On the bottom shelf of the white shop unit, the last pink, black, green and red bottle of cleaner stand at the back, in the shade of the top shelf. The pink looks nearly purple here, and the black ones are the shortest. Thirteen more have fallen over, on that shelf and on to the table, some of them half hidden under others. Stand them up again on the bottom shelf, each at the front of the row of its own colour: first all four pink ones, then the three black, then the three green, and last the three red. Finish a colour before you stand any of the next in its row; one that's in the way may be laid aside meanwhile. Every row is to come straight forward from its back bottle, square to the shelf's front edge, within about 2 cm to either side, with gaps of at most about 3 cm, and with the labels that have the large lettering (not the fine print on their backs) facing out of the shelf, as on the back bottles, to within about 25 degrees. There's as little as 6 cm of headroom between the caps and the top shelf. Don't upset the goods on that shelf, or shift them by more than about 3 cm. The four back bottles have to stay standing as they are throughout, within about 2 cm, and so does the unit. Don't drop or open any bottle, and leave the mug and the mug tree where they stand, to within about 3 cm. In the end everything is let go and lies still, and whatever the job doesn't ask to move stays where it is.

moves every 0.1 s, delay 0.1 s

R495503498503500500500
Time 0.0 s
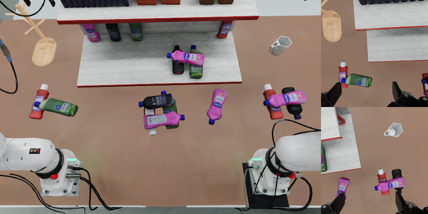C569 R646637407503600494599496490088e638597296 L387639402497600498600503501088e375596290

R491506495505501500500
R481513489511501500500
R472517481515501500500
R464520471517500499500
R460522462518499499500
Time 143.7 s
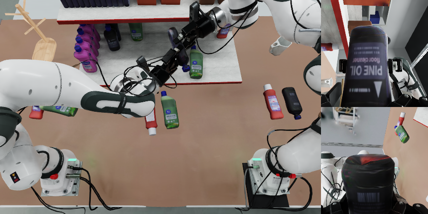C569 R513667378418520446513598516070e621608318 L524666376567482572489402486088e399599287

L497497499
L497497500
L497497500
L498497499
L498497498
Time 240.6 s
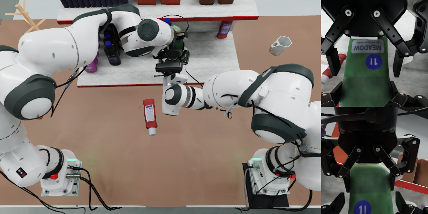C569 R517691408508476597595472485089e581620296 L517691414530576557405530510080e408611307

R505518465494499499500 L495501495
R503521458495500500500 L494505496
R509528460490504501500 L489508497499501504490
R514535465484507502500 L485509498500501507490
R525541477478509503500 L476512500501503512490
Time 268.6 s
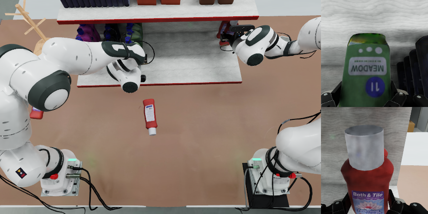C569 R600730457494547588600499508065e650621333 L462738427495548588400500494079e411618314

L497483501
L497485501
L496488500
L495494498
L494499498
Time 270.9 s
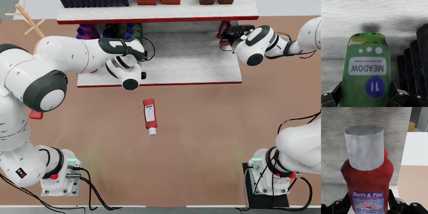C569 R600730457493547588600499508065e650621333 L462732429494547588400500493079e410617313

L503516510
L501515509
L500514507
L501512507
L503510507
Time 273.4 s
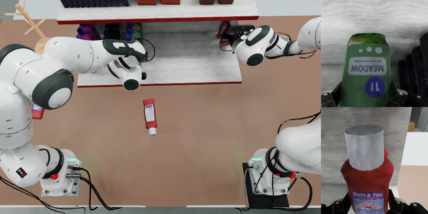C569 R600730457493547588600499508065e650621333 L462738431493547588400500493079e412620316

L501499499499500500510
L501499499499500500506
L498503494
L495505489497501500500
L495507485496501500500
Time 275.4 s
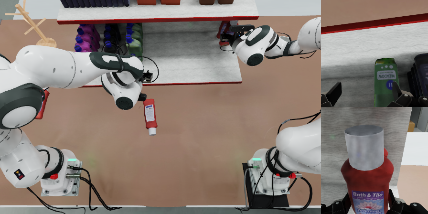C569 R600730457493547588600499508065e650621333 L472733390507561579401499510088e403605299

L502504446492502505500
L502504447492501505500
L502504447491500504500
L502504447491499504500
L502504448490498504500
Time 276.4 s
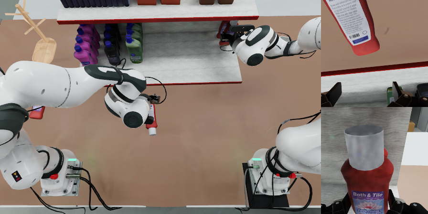C569 R600730457493547588600499508065e650621333 L482736354504579561400499508088e401601289

L500502449487490502500
L499502450487489502500
L495502464491491502500
L494504468492491502500
L493505471491490502500
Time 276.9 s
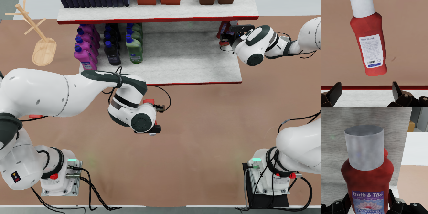C569 R600730457493547588600499508065e650621333 L486737340501587549400502498088e400600286

L493506471491489502500
L493505476493492503500
L492508485496495504500
L491511492497497504500
L491514496498497504500
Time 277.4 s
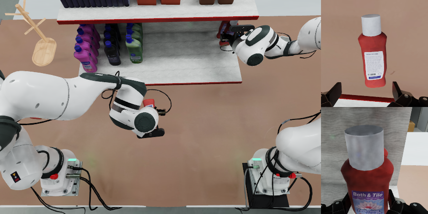C569 R600730457493547588600499508065e650621333 L487738333499591542401504489088e401600285

L491516497498497504500
L491519498497497504500
L491521499497497504500
L492523500497496504500
L493521499498497503500
L495518499498497502500
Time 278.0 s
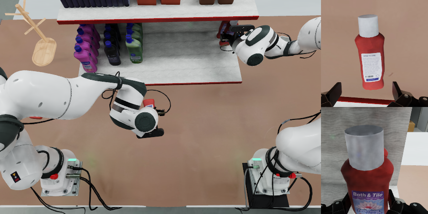C569 R600730457493547588600499508065e650621333 L485740333497591541401503488088e402600286

L497515499498498502500
L499512499499498502500
L499511499
L499511499
L499510499
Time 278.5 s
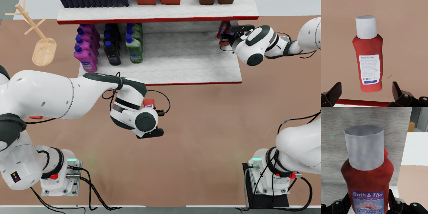C569 R600730457493547588600499508065e650621333 L485742333496591540401502487088e403601287

L500508500
L500505500
hold
L500498500
L499496500
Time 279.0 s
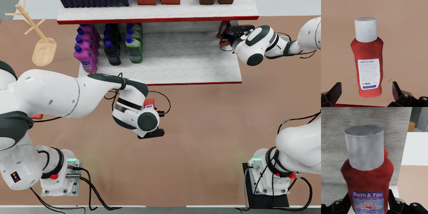C569 R600730457493547588600499508065e650621333 L485745333495592539401501486088e405602288

L498496500
L498497500
L497497500
L497497500
L498497500
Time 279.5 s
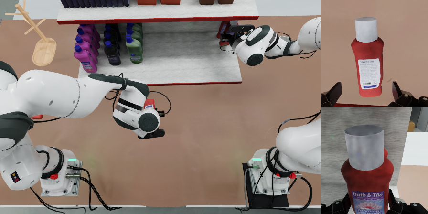C569 R600730457493547588600499508065e650621333 L485745333494592540401500486088e405602288

L498497500
L498497500
R498502507 L499502502
R497504513 L501506504
R496507517500500501490 L503515507
R496512519 L506523510
R496516518 L506530511500501499500
R497518517 L508535510
R497518514e508522515 L509537509
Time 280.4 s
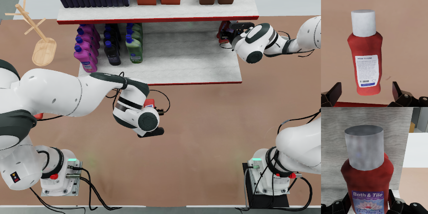C569 R600730462493546588600502507065e651624335 L484748337494591542401500485088e407604290

R497518511e508521513 L510536507
R498516509 L510532506499502498500
R499514507 L510529505499502498500
R501511506 L510525503499502498500
R501509504 L509522502498502498500
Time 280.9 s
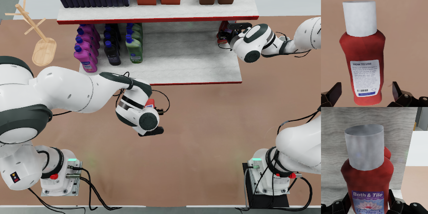C569 R599734464493547588600501508065e652628338 L484755339494590542401500485088e412607294

R502508501 L505520501498501498500
R503507498 L501518500498501498500
R503506498e513507502 L501516499498501498500
R503506498e514508502 L502514498498502498500
R502507498500501499524 L503513497498502498500
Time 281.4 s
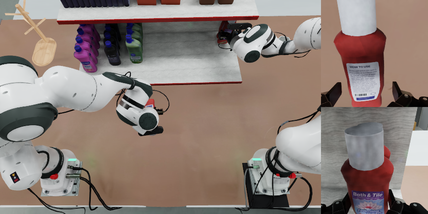C569 R599734465492547588600501508065e653629339 L483758341494590543401500484088e414609295

R503508498500501499524 L503513496498502498500
R502507498500501499524 L503513495497502498500
R501507497500501498516 L503513495497502498500
R501510492 L502512496
R503512488497501499500e509502499 L501509498
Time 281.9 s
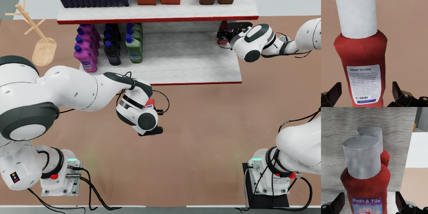C569 R600733466493546589600501508088e655630338 L484760340496591542401502486088e414609296

R506511484496502499500e510499496 L501505500499500500460
R510508483496502499500 L502501501500500500460
R509502478496502500500 L503498503500500500460
R507496472497502500500 L502498503501500500460
R503487465498502494500 L502492502501500500460
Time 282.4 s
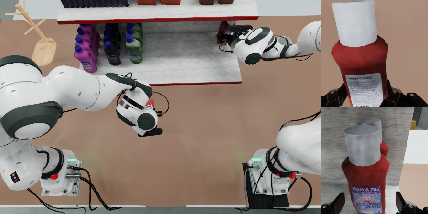C569 R600736461492548587600501508088e657629337 L483762340496591540401502486066e415610297

R502480460499502488500 L502486502501500500460
R502473456501501480500 L501473502501500500460
R501467455502501475500 L500460501
R501466457503500474500 L498447501500496498490
R501466460503500475500 L494436501501493496490
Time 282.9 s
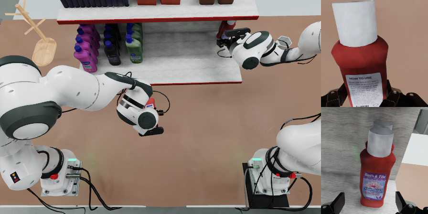C569 R598731450499549587598484510088e654621331 L485760340497592540401503485065e414609296

R503469466502500478500 L489435501501492495490
R505471469502501480500 L484434499500492493490
R505472472501501482500 L481436498498492492490
R503472472501501483500 L481436498496492491490
R504477479501501487500 L483451497497495493490
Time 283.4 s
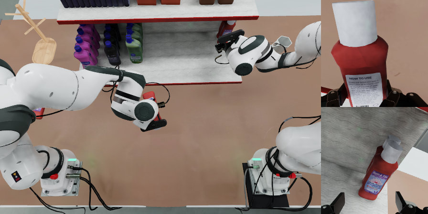C569 R594723439509546588590458513088e644610321 L487739342503592539405514473065e402601289

R502475477502501488500 L488452499495497491490
R500474475502500487500 L492452500493498489490
R499474474501500487500 L496453501492498488490
R495469469501499486500 L500451507492499487490
R492464465501498485500 L503451510491499486490
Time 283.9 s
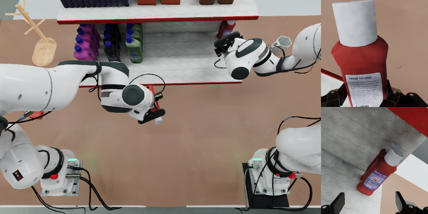C569 R592719433512545588583446517088e638605314 L488726344512594532409523466065e393597284

R489461461502497485500 L509454513490500485490
R488459458502496486500 L513457516489501484490
R487460456502496488500 L520463518489502484490
R487460456501495489500 L526466519488502484490
R487461456501495491500 L533470519487503483490
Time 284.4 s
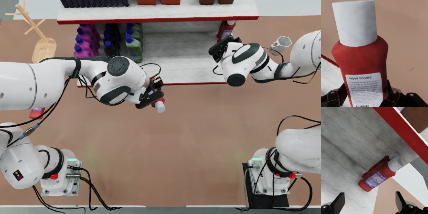C569 R585711421513544589570433523088e630599301 L493714351529594518415534460065e389596282

R486461457501494493500 L539475519486504483490
R485461457501494496500 L543482520484505484490
R484461457501494497500 L547486522483505485490
R484461457501493499500 L549488524482506484490
R483461457502493501500 L550489526482506484490
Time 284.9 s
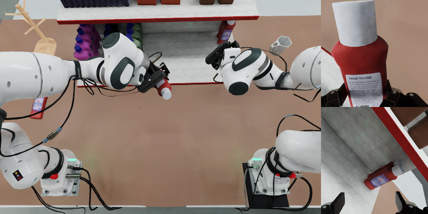C569 R578704406507546589561427533088e622595281 L504707359548588501422543455065e393598287

R482461457502493503500 L550488527482507483490
R482461457502493505500 L551487527482507483490
R481461457503492507500 L552485526482507482490
R480461456503492509500 L554483525482507482490
R479462456503492512500 L555480524482507482490
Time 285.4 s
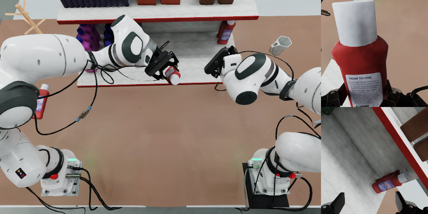C569 R569697391494548588555428543088e619596261 L518706370561576478427544448065e404607303

R478462456503491513500 L555477524482507482490
R477462456503490515500 L554471524482507482490
R476463456503490516500e538507458 L552467524483507481490
R474465456503489518500 L541469517487505485490
R473467455503489519500 L530473509491504488490
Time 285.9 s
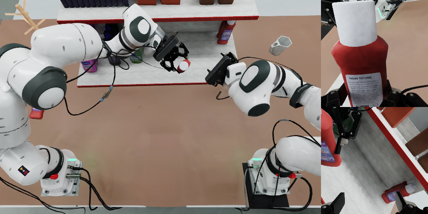C569 R561691378479545587555433549088e624598249 L530704379568563463429544445065e410619316

R472468455503489521500 L521476501494502491490
R472468457503489522500 L516475495495502493490
R480472468503493518500 L512474493495501493490
R479474474503493519500 L510474493495501494490
R480476480503494519500 L508479495496501495490
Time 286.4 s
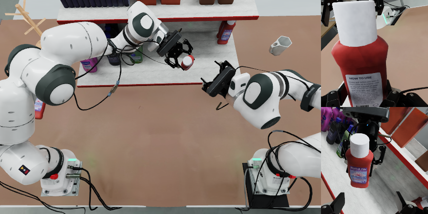C569 R550686364458537583558441556088e638598246 L536701381571556458431546444065e413625321

R478478482502493519500 L504487497498500497490
R484482486500495515500 L501495499
R487486494499497512500
R489489501499499509500 L499502499
R489491506498499508500e508495518 L499502498
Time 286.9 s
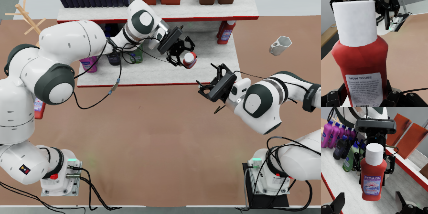C569 R545683361449529581561446558088e643597248 L537697380573553457432547443065e412625322

R488495507498499507500e506494522 L499502498
R487497507497499507500 L499502498
R486498507497499506500 L498502499
R485498508497499506500 L498502499
R485496507497499505500
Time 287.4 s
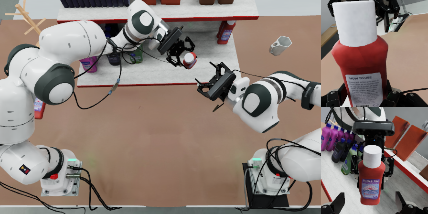C569 R544684363448527581562446557088e643596252 L537698380573553457432547443065e412625322

R487494506496499506500
R489493504496499506500
R490492503496499506500
R491491502497500506500
R491491501497500505500
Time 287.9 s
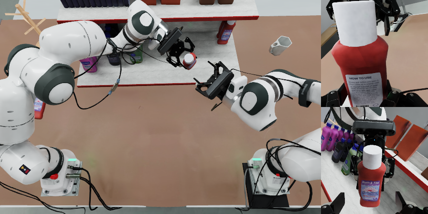C569 R542684364448527581562448558088e642596255 L537698380573553457432546443065e412625322

R492493501497500504500
R495496500498500503500
R498500500
hold
hold
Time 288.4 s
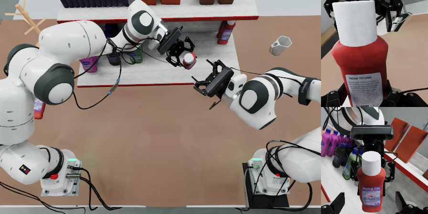C569 R540682365446526580564451559088e643595256 L537697380573554457432546443065e412625322

hold
hold
hold
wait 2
R495503502500499500500
R490506504500498501500
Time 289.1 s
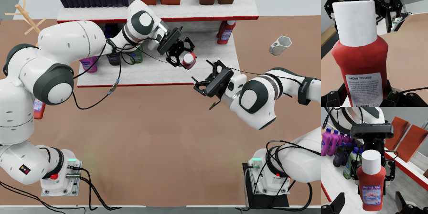C569 R540683365446527580564452559088e642595257 L537698380573554457432547443065e412625321

R486509511499497502500
R482512518499497503500
R481513524499498503500
R480513526
R481512524
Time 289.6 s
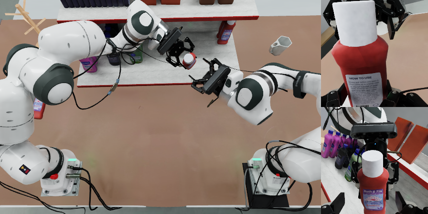C569 R537685369443526578563453562088e639594262 L537698380573554457432547443065e412625321

R482509522
R487506515
R489504513e493500521
R491502511e495500517
R493501509
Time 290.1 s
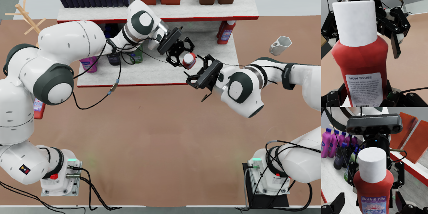C569 R532688375443527577563455563088e633593271 L537698380573554457432547443065e412625321

R493501509
R493501509
R494501507
R496500508
R498499509
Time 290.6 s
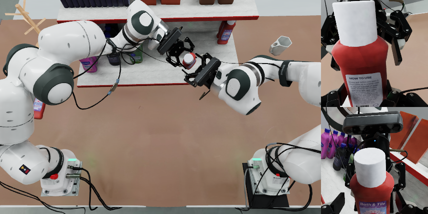C569 R530688377443527577564455563088e632593275 L537698380573554457432547443065e412625321

R499499507
R499499506
R498499503
R498500502
R498500502
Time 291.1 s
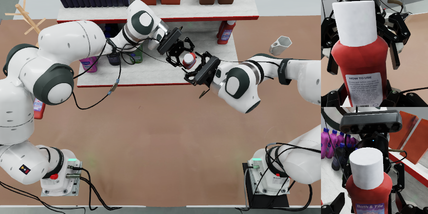C569 R530688379443527577563455563088e631593276 L537698380573554457432547443065e412625321

R498500502
R498500502
R498500501
hold
hold
hold
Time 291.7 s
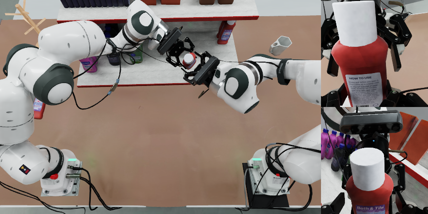C569 R530688380443526578564455562088e631594277 L537698380573554457432547443065e412625321

hold
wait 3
R500500500501500499460
R500500501500500500460
R500500501500500500460
R500500501500500500460
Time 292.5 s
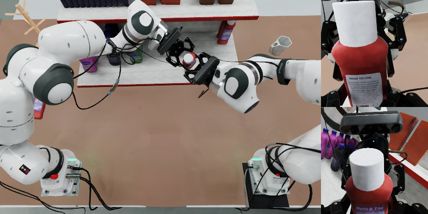C569 R530688380443526578563454562067e631594277 L537698380573554457432547443065e412625321

R499500500500500500460 L501499500500500500524
R500500499500500500460 L501499500500500500524
R500500499500500500460 L501499500500500500524
L500500500500501500516
R503494495 L496505502
